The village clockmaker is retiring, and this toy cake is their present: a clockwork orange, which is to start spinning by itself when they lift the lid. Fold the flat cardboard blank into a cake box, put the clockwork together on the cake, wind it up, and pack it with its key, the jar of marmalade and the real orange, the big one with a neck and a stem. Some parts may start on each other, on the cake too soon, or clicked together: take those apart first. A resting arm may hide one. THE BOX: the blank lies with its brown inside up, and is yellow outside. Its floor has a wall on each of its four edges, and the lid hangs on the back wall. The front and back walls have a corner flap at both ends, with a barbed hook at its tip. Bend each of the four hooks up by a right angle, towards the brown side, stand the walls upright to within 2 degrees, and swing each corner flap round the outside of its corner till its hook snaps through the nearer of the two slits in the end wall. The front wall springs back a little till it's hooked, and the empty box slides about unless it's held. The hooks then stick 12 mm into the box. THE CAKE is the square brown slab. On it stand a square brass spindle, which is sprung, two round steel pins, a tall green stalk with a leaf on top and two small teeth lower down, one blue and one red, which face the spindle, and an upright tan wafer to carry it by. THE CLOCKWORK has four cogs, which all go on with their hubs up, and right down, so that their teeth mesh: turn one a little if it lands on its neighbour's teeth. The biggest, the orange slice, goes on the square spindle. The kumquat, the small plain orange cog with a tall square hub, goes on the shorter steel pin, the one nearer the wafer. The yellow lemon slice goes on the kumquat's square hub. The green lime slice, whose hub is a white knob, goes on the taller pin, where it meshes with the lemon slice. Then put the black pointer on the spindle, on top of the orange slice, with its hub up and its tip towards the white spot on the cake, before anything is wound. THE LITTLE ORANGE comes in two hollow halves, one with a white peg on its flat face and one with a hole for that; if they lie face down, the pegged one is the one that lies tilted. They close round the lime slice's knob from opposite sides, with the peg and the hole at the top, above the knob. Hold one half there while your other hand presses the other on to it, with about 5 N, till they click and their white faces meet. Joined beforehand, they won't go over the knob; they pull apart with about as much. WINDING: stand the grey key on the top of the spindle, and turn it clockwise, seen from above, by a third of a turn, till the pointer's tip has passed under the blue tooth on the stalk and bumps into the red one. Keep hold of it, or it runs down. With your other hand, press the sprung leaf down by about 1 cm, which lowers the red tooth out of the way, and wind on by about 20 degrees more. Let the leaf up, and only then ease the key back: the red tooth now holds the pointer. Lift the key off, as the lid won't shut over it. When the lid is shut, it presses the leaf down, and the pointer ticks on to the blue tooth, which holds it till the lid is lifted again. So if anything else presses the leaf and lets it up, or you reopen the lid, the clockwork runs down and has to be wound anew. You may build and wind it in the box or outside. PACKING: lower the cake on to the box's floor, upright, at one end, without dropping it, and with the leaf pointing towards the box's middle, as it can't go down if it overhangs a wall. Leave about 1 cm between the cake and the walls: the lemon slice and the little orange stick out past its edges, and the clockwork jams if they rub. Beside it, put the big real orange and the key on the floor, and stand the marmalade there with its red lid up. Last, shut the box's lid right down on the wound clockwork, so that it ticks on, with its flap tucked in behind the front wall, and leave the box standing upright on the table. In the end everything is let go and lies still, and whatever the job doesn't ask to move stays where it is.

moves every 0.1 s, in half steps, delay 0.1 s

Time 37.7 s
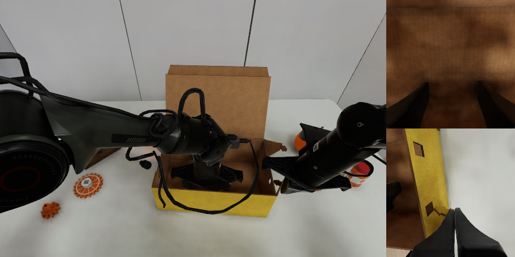C543 R546605312481597518595522478000 L505622323502599517600499493060

R463494514499512504500 L465564468484498516500
R462492510501506504500 L466564466484498516500
R466492509 L466564466484498516500
R465490510503502506500 L465564468486500517500
